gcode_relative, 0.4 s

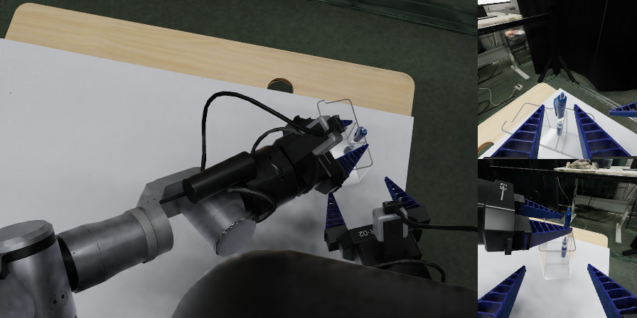R 388 -116 96, 87 39 -30, 42 -91 2, 91. L 465 -92 125, 66 -70 -28, -74 -67 -5, 44. Camera 115 23 969, 31 6 -95, 20 -98 0

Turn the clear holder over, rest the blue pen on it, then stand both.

T1 G91 G1 X0.0 Y0.0 Z0.0 A0.0 B0.0 C0.0 S91.8
T2 G91 G1 X-9.3 Y9.2 Z4.2 A0.1 B0.2 C0.1 S45.3
